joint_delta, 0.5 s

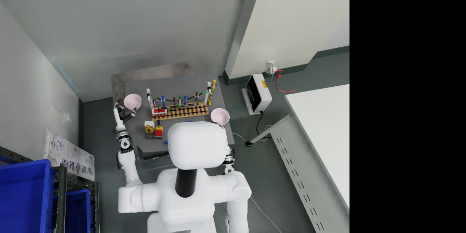R joints 25 -2 -8 -129 3 -9 3, 347 -189 146, 51 74 44, 75 -63 19, 44, tips -40 119 191, -44 179 207, -50 121 152, -70 125 143, -91 131 136. L joints -18 0 12 -94 -6 2 1, 560 271 141, 73 -61 31, 59 79 17, 100, tips 19 64 198, 18 194 209, 33 118 159, 55 122 155, 77 127 151. Camera -101 28 1124, 48 -3 -88, -11 -99 -2

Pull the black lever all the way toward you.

R274409643539564723648497
